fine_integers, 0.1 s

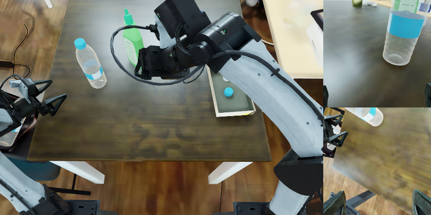R 321 43 279, 24 56 -79, 32 -82 -48, 68. L 405 401 43, 71 -69 -15, -68 -72 12, 97. Camera -3 7 749, 43 1 -90, 1 -100 -1
32147,4340,27891,-25211,-3233,-4458,6796,40482,40139,4331,19299,-6464,15685,9702

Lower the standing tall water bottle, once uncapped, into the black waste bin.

31276,6571,29720,-24733,-718,-4173,6828,41128,38066,6758,18679,-7412,16351,9784
